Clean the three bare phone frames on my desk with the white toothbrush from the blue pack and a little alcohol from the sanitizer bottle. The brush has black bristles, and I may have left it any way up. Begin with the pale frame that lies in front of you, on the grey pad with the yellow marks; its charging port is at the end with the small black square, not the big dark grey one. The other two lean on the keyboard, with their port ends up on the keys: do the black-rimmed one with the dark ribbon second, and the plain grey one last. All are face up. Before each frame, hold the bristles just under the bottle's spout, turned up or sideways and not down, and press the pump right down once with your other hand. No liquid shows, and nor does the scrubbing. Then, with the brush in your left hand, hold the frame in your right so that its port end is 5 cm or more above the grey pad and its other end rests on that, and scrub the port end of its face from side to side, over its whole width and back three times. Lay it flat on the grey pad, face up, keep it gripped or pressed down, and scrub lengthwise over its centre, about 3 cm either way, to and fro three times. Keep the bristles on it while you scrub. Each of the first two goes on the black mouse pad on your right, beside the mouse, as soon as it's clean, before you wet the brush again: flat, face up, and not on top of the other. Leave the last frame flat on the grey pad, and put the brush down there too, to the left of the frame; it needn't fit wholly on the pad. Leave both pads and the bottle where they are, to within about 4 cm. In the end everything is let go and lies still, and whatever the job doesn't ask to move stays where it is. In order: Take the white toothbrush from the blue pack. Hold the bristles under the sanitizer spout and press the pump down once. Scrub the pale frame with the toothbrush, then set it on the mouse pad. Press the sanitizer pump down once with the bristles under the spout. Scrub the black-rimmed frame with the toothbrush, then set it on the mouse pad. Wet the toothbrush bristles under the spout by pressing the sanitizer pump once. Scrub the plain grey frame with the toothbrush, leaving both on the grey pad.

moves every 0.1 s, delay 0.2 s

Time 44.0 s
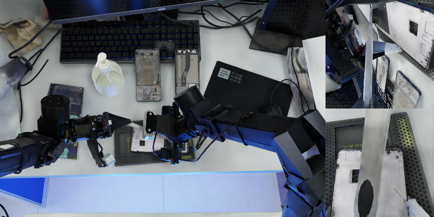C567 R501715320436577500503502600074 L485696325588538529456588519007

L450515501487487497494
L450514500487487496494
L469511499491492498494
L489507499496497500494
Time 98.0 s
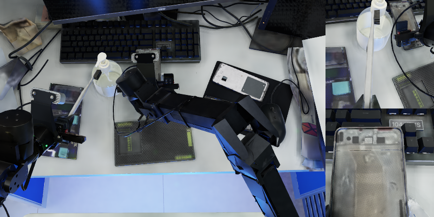C567 R497712367500565576600495504074 L451682324534561571594482471007

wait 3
R500493500502500500490 L499500490
R500486500503500500490 L498500480500501501494
R507481487505496501490 L495507479506509506494
R514477475506492502490 L493514483511517512494
R520482462505485503490 L495513494518526517494
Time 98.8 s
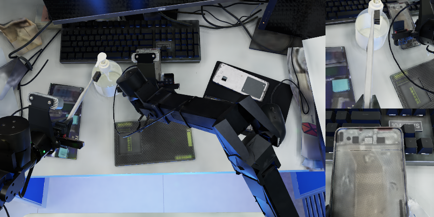C567 R499710365499564577600495505074 L451681319535559573593485467007

R522487453504480504490 L497508504524532520494
R513490459505472504490 L500503509527535521494
R501489468506466505490 L503500511528536521494
R491489473506460506490 L506496513528535521494
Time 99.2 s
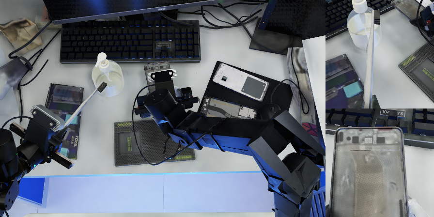C567 R507707350482562576597498525074 L448685319546552573580511442007

R489489473506458506490 L507494514528535521494
R489490469506456506490 L510488516529535521494
R491490465506455506490 L512487516529535520494
R494491462505454507490 L516486514528535520494
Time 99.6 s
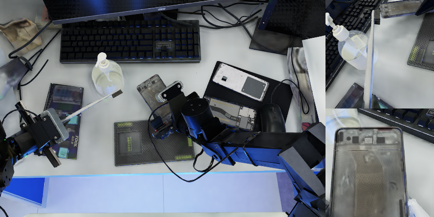C567 R507705339444557560575503566074 L449685325563544564543549424007

R497492459505454507490 L519486511526534520494
R501496460504459505490 L525484508525534519494
R503498462503463504490 L527484506525534519494
R502503475502477503490 L531483503524534519494
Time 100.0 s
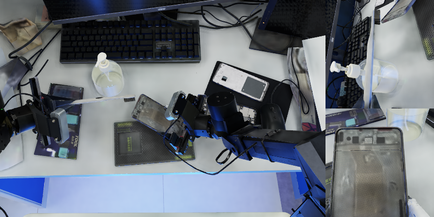C567 R507702326415548519524504597074 L455677333577543547489582443007

R500509484500488502490 L533482501524534519494
R499510492500495502490 L531486497521530518494
R498508494499497502490 L528490495519527517494
R498503495499497502490 L514503494511517511494
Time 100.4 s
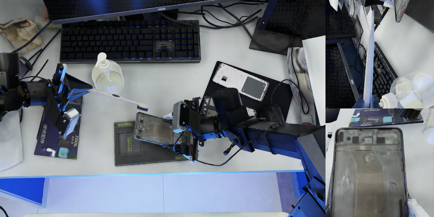C567 R508704321412547504506502600074 L467669337581551529452586484007

R498500496499497502490 L500514494504508505494
R498499495499497502490 L494518495499503502494
R498498495499498502490 L494515496
R498498495499498502490 L497509496
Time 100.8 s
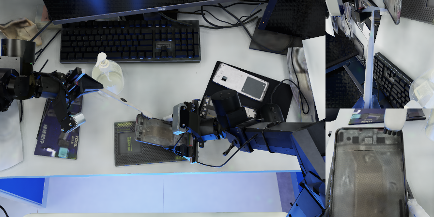C567 R508706321412547504506502600074 L470670336580556523442582502007

R498498495499498502490 L499504496
R499498496 L501502496
R499499497 L501502496
L501502496
